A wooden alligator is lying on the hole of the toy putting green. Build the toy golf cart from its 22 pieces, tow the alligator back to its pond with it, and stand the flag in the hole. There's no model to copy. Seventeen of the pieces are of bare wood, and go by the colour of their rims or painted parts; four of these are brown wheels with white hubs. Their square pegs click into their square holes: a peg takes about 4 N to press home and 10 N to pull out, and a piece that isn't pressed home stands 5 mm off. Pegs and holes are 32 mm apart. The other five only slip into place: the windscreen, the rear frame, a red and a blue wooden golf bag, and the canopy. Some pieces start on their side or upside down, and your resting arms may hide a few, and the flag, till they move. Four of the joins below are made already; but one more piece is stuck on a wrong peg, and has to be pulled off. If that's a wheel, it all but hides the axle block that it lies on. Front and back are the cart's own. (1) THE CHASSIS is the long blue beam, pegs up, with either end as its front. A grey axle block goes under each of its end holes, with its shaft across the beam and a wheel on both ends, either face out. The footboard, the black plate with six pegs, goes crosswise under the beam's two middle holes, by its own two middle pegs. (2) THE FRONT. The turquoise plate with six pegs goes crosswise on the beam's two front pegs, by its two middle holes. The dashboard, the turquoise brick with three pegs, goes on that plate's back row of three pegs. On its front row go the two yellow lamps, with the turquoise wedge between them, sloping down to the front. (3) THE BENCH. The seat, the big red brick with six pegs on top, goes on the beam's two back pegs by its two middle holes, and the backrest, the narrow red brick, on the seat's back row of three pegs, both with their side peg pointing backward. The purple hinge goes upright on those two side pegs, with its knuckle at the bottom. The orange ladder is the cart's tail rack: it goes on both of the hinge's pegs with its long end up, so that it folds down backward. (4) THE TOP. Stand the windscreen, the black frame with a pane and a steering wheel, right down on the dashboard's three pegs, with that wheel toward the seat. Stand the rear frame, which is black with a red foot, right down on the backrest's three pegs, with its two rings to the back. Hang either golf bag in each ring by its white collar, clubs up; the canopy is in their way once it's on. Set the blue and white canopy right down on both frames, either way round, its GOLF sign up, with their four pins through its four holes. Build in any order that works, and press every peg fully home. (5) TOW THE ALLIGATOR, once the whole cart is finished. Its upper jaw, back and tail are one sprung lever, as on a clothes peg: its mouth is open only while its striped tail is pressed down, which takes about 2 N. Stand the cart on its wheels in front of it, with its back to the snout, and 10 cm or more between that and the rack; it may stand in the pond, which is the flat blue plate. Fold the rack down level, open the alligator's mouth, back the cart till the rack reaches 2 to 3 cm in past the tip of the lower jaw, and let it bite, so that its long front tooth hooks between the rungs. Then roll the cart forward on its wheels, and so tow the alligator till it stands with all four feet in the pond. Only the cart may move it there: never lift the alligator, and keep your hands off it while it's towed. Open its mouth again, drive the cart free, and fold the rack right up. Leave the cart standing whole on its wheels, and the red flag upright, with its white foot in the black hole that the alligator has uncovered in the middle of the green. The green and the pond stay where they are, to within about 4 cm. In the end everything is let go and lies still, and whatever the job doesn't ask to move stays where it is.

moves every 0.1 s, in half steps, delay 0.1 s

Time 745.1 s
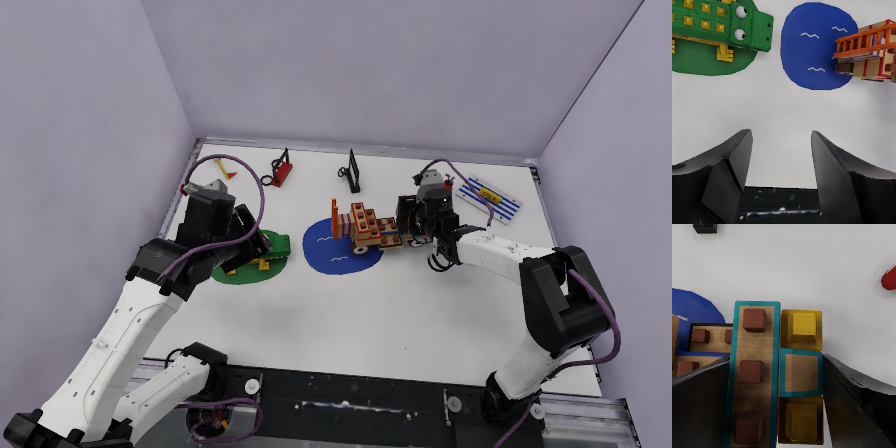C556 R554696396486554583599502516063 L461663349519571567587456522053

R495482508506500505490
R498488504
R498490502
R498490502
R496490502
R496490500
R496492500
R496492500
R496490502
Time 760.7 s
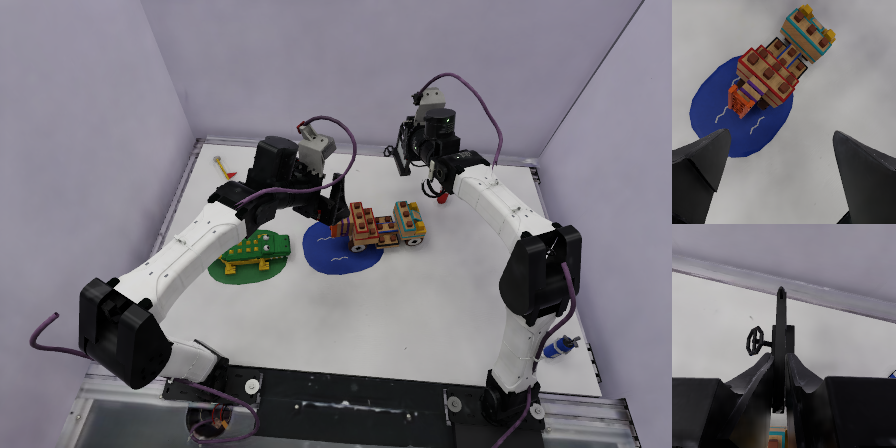C556 R549658422484541590599502516008 L502656374569551551570473433090

R526466426 L552492525522532498500
R520480420 L552490524522532498500
R522496402500500502493 L561490531526536497500
R516486427 L550492521523530496500
R507488430506500505493 L550498519522532498500
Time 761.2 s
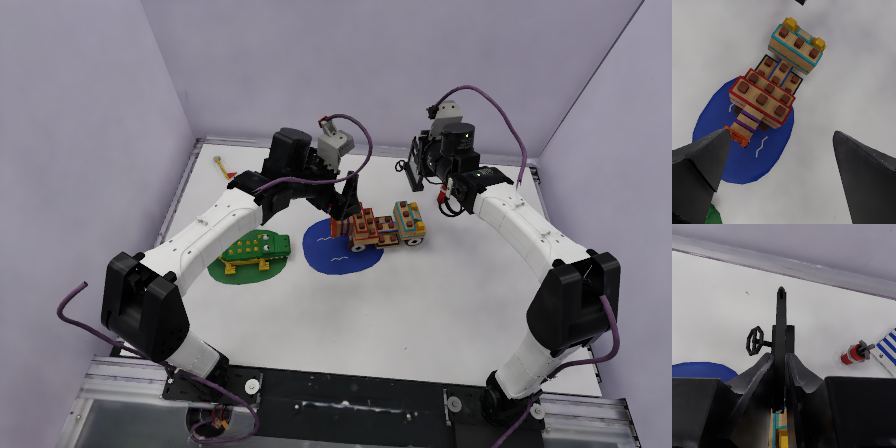C556 R554656407485543589599501516008 L509658379576549544559479422090

R499498432507502507493 L552498522522534498500
R495522413503502506493 L561496529524538497500
R491514435503502506493 L550498521521530496500
R483520454507502507493 L550506517520532498500
R483528472509506507493 L552506518522534498500
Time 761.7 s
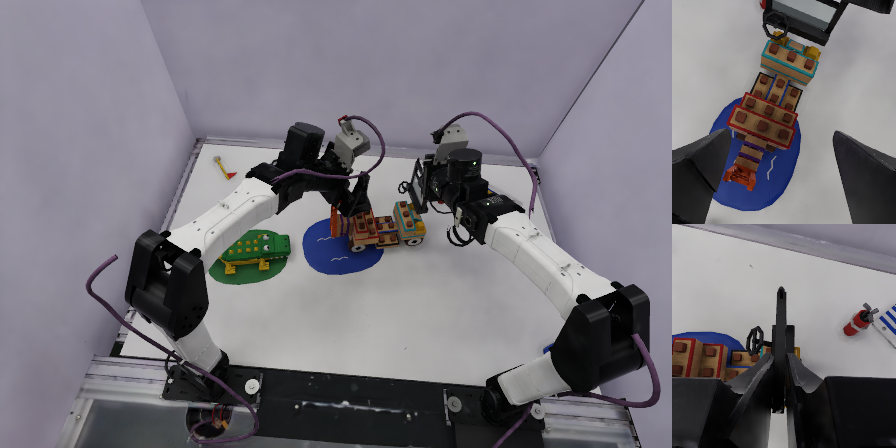C556 R553659396483542589598502518008 L516661384581547535547485413090

R483548472507506507493 L558504522524536497500
R484538476505506507493 L546506517520530498500
R493506489509506507493 L541512510518528498500
R498482498511506509493 L537510510516524498500
R500478498511506507493 L537510510517524496500
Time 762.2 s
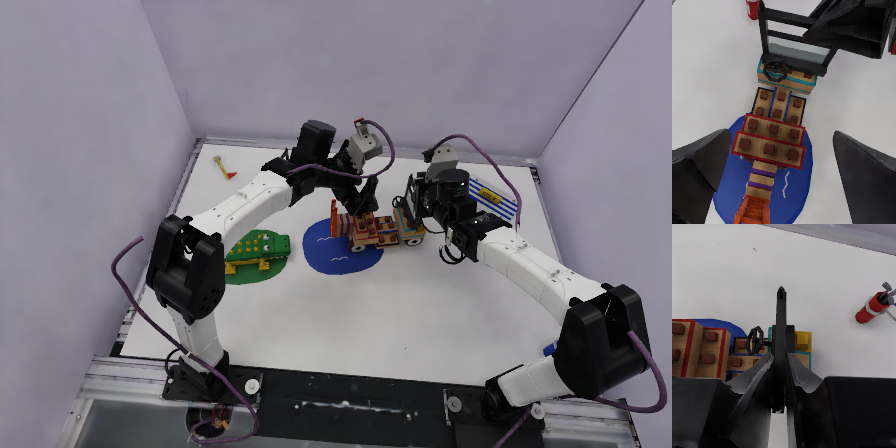C556 R551668392484543589598501517008 L522664388585546527534493406090

R501484494507504507493 L533512508515522495500
R501488494507504507493 L530510505513520495500
R501488492505504507493 L528506505513518495500
R501490492506504505493 L527502507513516495500
R498492496 L527504507513516495500
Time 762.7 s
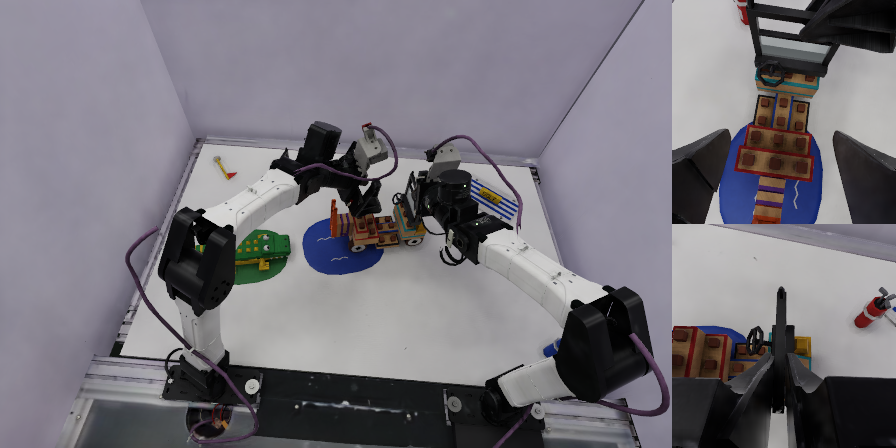C556 R551666392484540590599503516008 L525668389586545522527496404090

R498498498 L528504505510516497500
R498504500 L524502502508514497500
R500506500 L520500498508512497500
R500504500 L515498495506510497500
R500506500 L513500493504510496500
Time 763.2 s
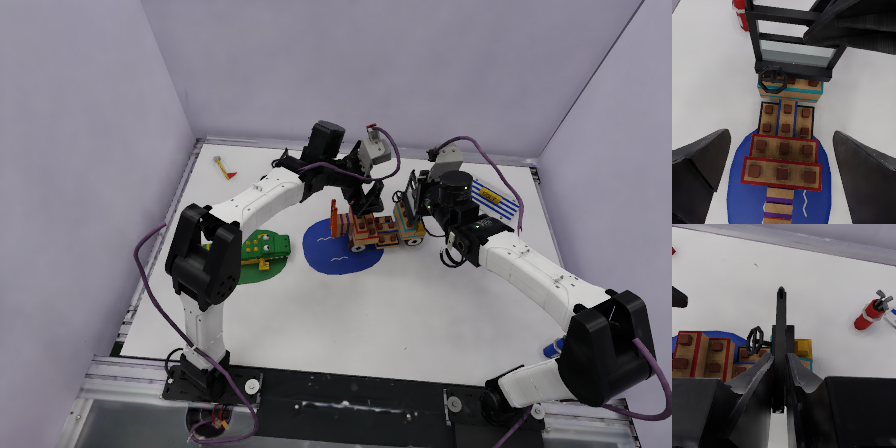C556 R551665392485538591599504515008 L527668391587545521524499403090

R500504500 L513500495504508496500
R500504500 L513500495504508496500
R500504500 L512500497502506496500
R500504500 L508500497
R500504500 L504502498
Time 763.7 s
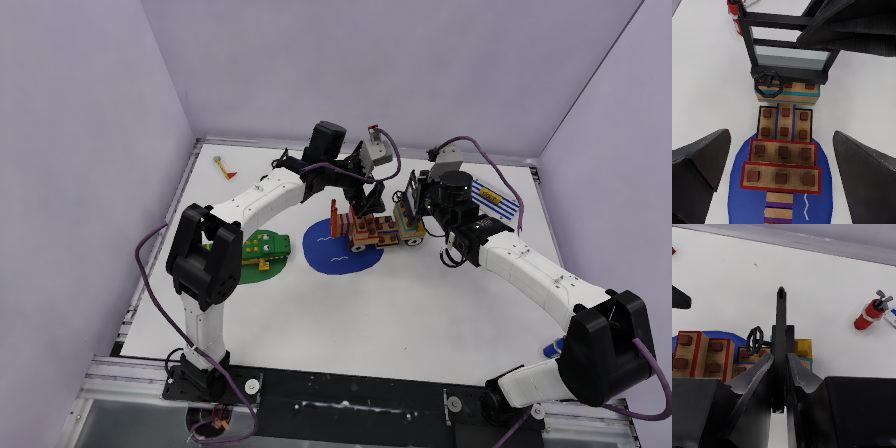C556 R551665392485538591599504515008 L529668390588543518520500402090

R498504500
R500504500
R500504500
R500504500
L498504500
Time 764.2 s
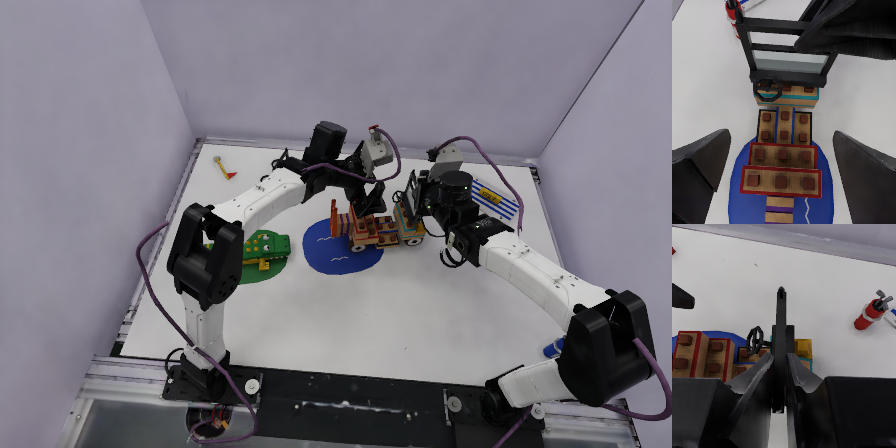C556 R551665392485538591599504515008 L529668390589542518520501402090

R500504500 L498504500
L498504500
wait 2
R498510502496500500493
R496514504 L498504500
R493520505494498501493
R493520505494498501493
R494514503
R494506501
R494502501
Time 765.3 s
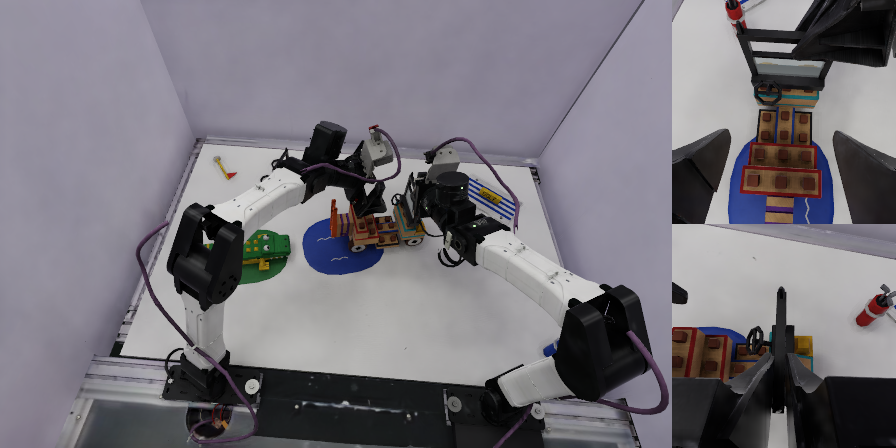C556 R551668392485541590599503515008 L529668390589542518520501402090

R494502501
R494502501
R496500502
hold
hold
R500496502
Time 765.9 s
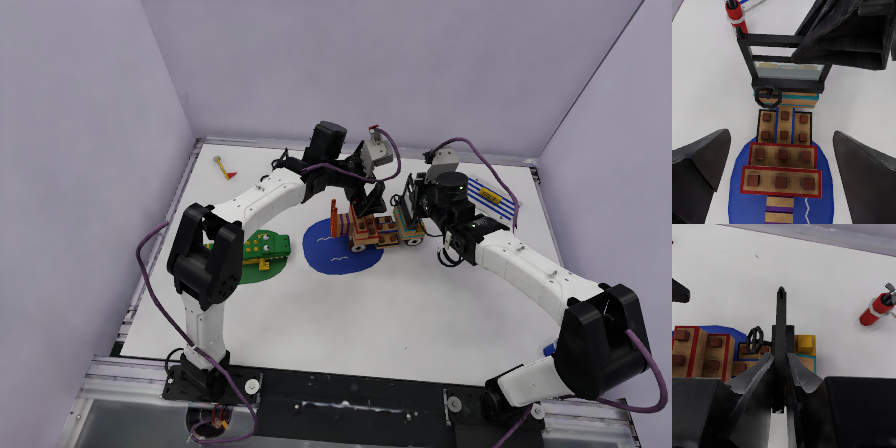C556 R550669392484541590599504516008 L529668390589542518520501402090

hold
R502496502
R502496502
R502494502
R500494502
R500494502504502500493
R502494502
R502496502
R502496502
R502496502
R502496502
R502496502
hold
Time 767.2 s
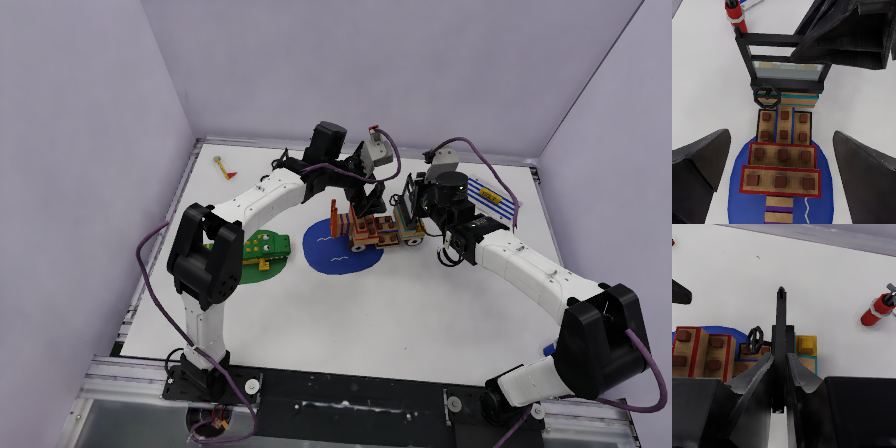C556 R550669392484540590599505516008 L529668390589543518520500402090

hold
hold
R500504496
R500504496
R498506496
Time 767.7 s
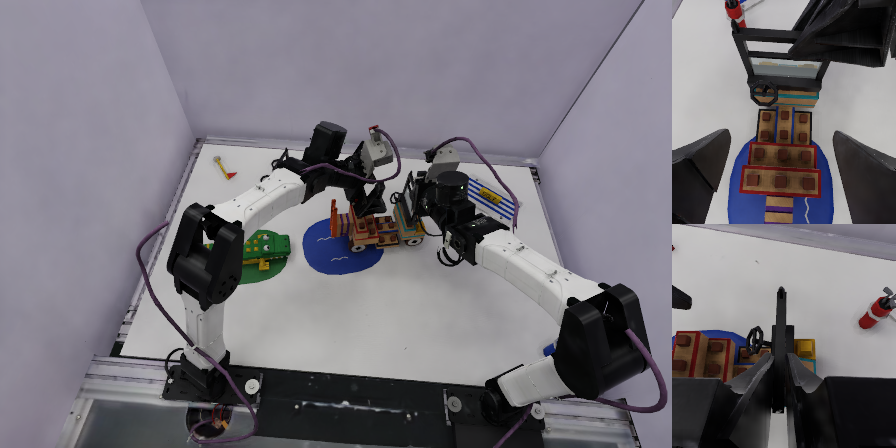C556 R550668393485539591599504515008 L529668390589543518520500402090

R498506496
R498506496
R500504496
R500502498
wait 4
R500502500
R500506500
R500508502498500498493
R500510502
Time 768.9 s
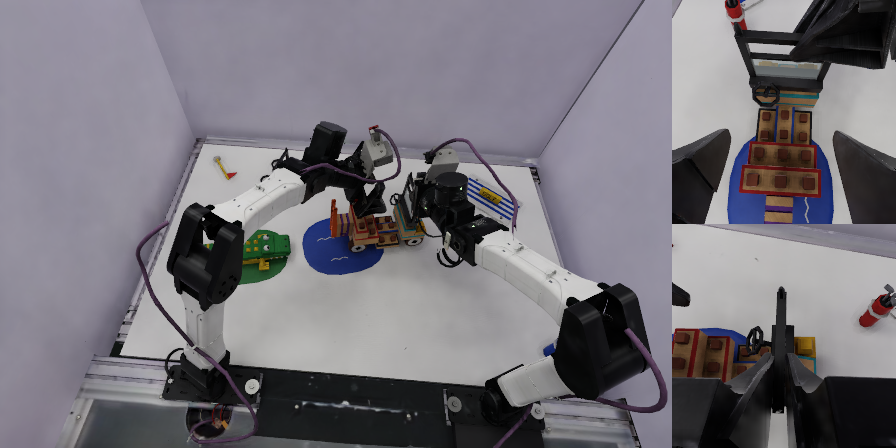C556 R550669392485540590599504515008 L529668390589543518520500402090

R500510504
R500512504
R500512504
R500510504
R500510504
R500510504
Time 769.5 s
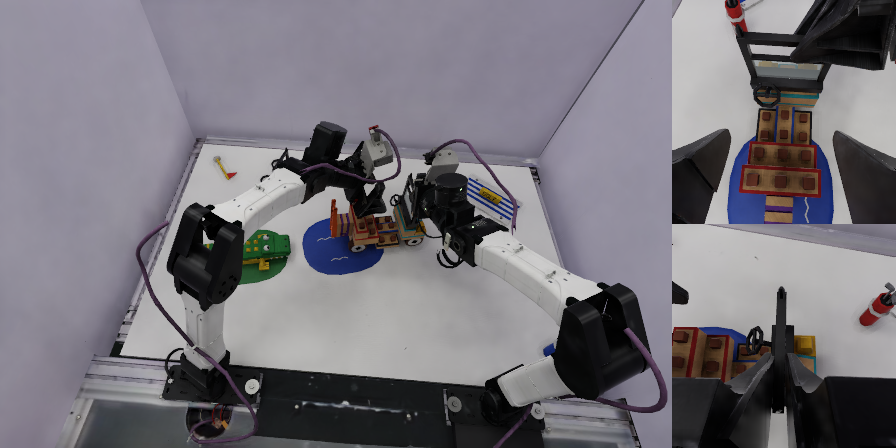C556 R550669392485540590599504515008 L529668390589543518520500402090

R500510504
R500510502
R500506502
hold
hold
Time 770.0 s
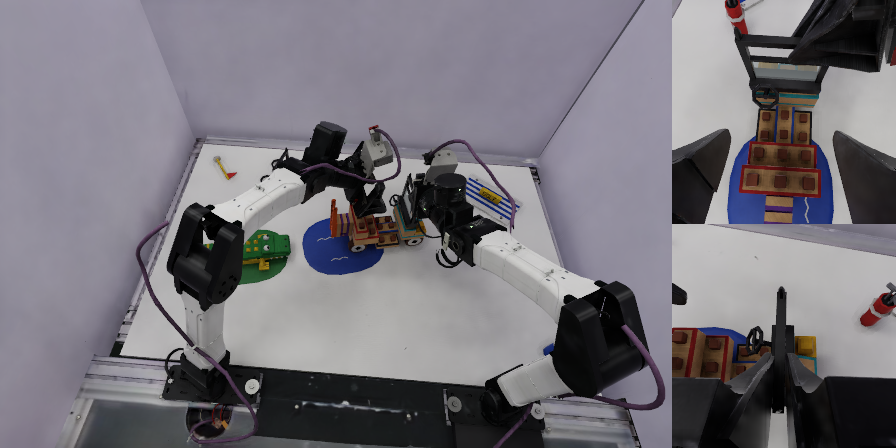C556 R550670393485540590599504515008 L529668390589543518520500402090

R500508498
R500512496
R500516496
R500518496
R499524494494498497493
R499528492490498497493
R499528490490498497493
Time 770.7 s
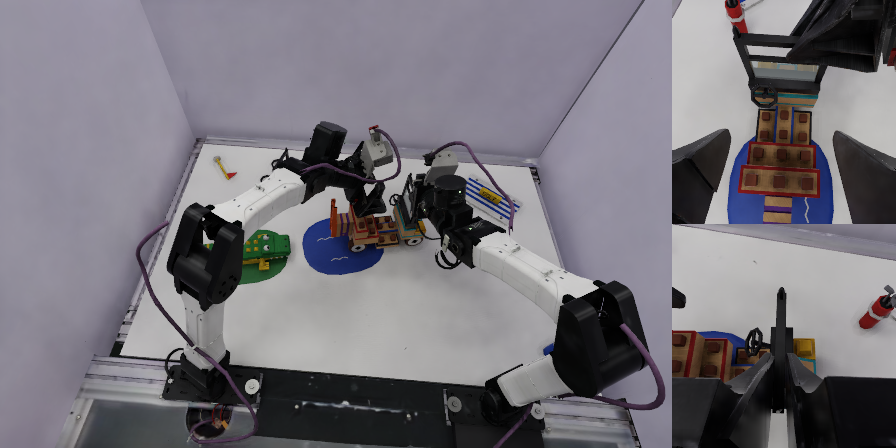C556 R550670393485538591599504514008 L529668390589543518520500402090

R499528490490498497493
R499528492490498497493
R499528492490498497493
R499528490490498497493
R499528490490498497493
R499526492490498497493
R499526492490498497493
R499526492490498497493
R499524492490498497493
R499524492492498497493
R501524492492498497493
R501524492490498497493
R503524492492498497493
R505524492492500497493
R505524492490500497493
R505524492490500497493
R501518494492500497493
R499510494494500497493
R499514494494500497493
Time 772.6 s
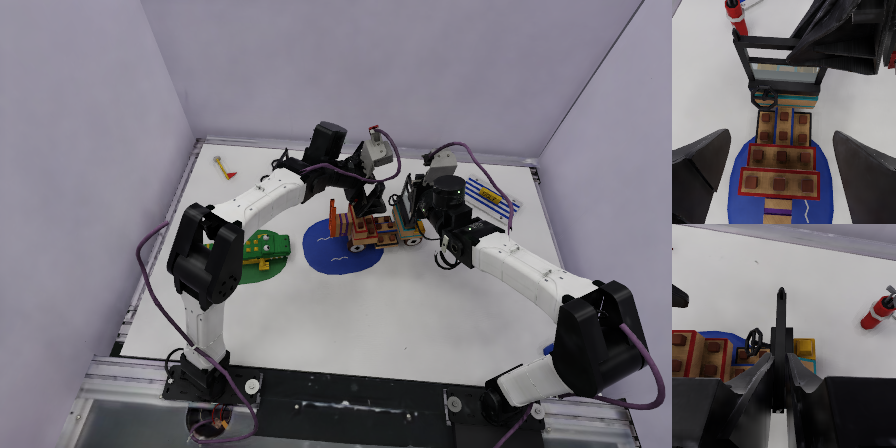C556 R550670393485538591599504515008 L529668390589543518520500402090

R499516494494498497493
R501522492492500497493
R507528493490500497493
R507526493490500497493
R507526493490500497493
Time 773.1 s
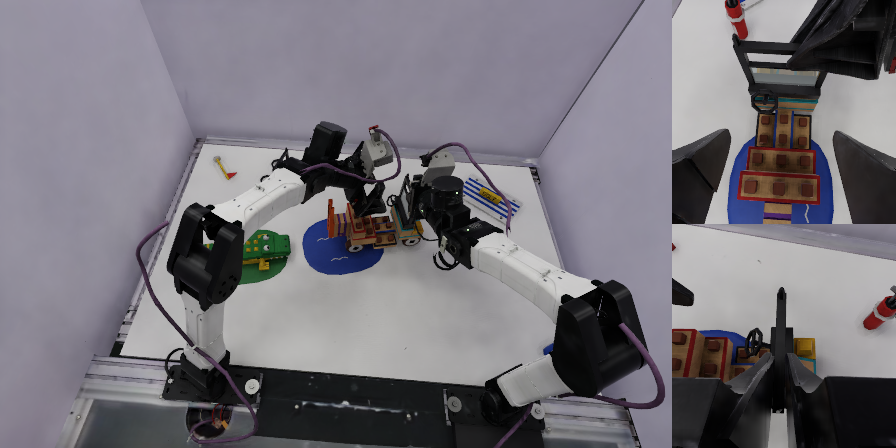C556 R548670393484538591599504515008 L529668390589543518520500402090

R507526493490500497493
R507526493490500497493
R507526493490500497493
R507526493490500497493
R507526493490500497493
R507526493490500497493
R507526493490500497493
R507526493490500495493
R507526493490502495493
R507526493490502497493
R507526493490500497493
R509526493490500497493
R507526493490500497493
R509514493490500497493
R509502495492502497493
R509492495492502497493
R509480495494502497493
R506474499
R506466501
R506466501
R506466501
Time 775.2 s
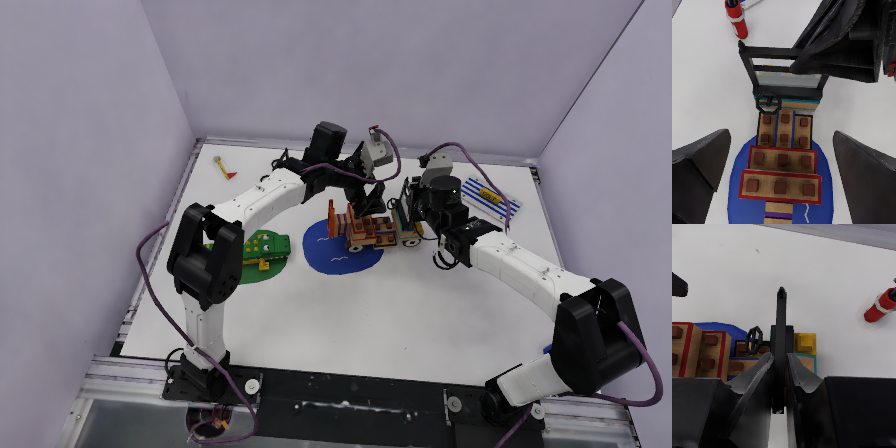C556 R549672392485542589599503515008 L529668390589543518520500402090

R506466501
R506466501
R506466501
R504468502
R504468504508500503493
R502468504508500505493
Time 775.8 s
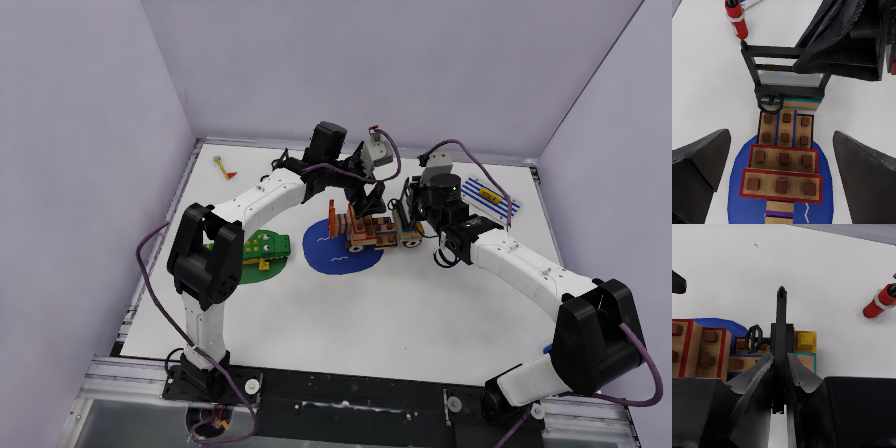C556 R549672391485545588599502515008 L529668390589543518520500402090

R502470504510500505493
R498470504510500505493
R497470506510500505493
R495474508510500505493
R495478510510500503493
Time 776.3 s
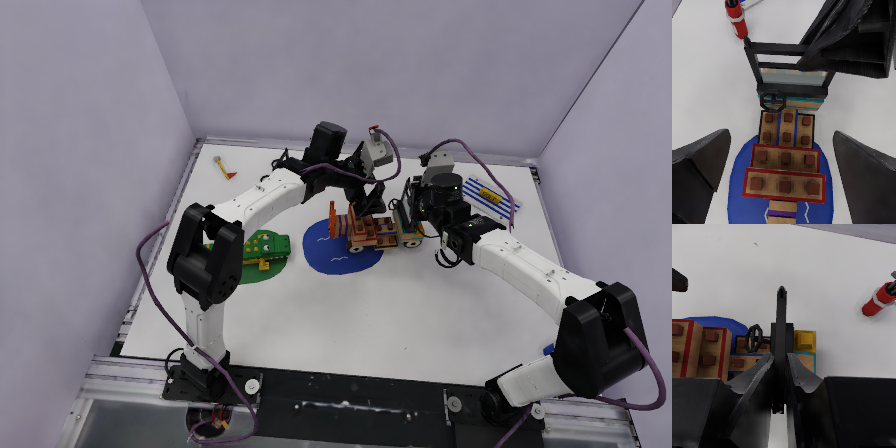C556 R549671391485545588599503515008 L529668390589543518520500402090

R495480510508500503493
R497482510508500503493
R497482510508500503493
R497484508506500503493
R497494506
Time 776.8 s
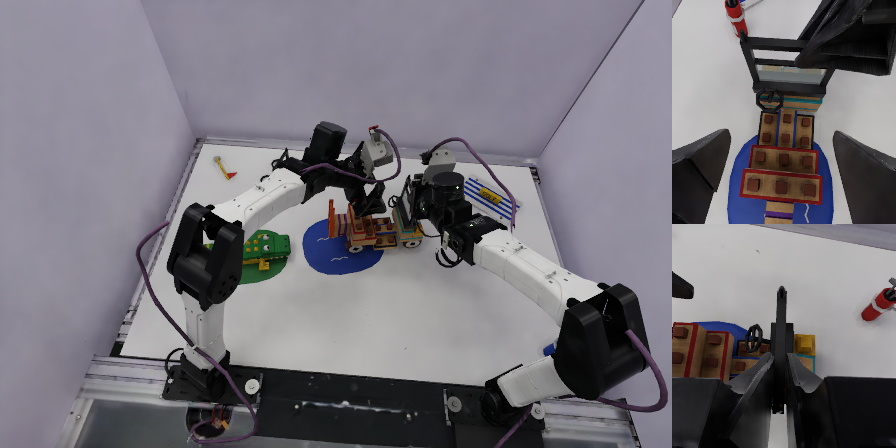C556 R549668392485542590599504515008 L529668390589543518520500402090

R500504502
R500510500
R500512498
R500512498
R500512498
R500512498
R500512498
R500512498
R500512498
R501500494496502498493
R499490490492504495493
R501490490492506495493
